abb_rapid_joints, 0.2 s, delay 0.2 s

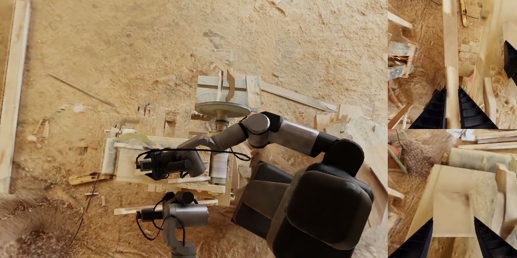R joints -80 -15 58 -56 -46 47 -62, 589 121 21, 60 44 -67, 58 -82 -1, 64. L joints -89 67 -67 -108 80 92 -7, 427 217 104, 28 19 -94, 54 -84 -1, 20. Camera 397 48 1172, 7 -15 -99, -89 -46 0
T_ROB_R: MoveAbsJ [-80.4,-14.6,58.0,-56.1,-46.2,46.6,-61.9], vmax, fine, tool0;
T_ROB_R: g_MoveTo 63.5;
T_ROB_L: MoveAbsJ [-89.0,66.8,-66.8,-107.6,79.5,92.2,-6.6], vmax, fine, tool0;
T_ROB_L: g_MoveTo 20.5;

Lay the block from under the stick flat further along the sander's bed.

T_ROB_R: MoveAbsJ [-80.4,-13.3,58.2,-53.5,-45.9,44.9,-62.2], vmax, fine, tool0;
T_ROB_R: g_MoveTo 22.2;
T_ROB_L: g_MoveTo 0.0;
